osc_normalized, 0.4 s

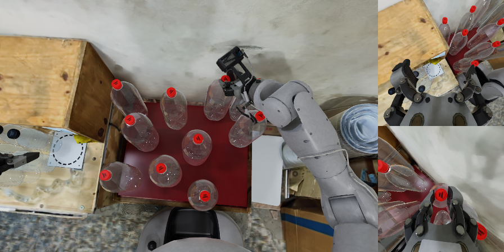R 570 -60 324, 57 52 -64, 67 -74 0, 31. L 320 442 466, 66 -39 -64, -50 -87 1, 121. Camera 227 38 974, 27 1 -96, 5 -100 0

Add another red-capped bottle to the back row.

[0.004, -0.001, 0.002, 0.001, -0.001, -0.011, -0.03, 0.000, 0.000, 0.000, 0.000, 0.000, 0.000, -1.00]
